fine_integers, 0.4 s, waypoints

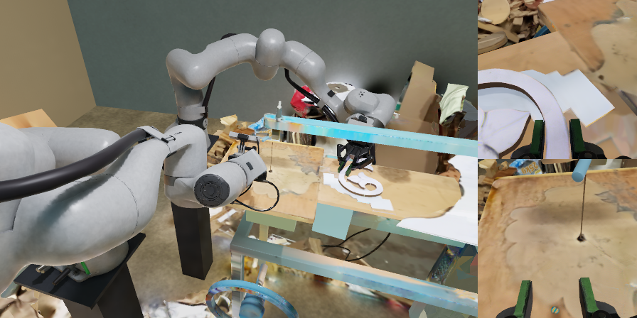R 333 5 104, -2 89 -45, 100 2 -1, 38. L 624 204 24, -35 -81 -47, -92 40 -1, 20. Camera 533 -734 652, -25 79 -56, 95 30 0
33298,507,10407,-15325,-15505,-9319,3797,62367,20420,2383,11678,-17974,7166,1961

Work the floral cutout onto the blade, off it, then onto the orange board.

33322,528,10429,-15328,-15549,-9303,3828,63812,19827,2383,11912,-17782,7173,47
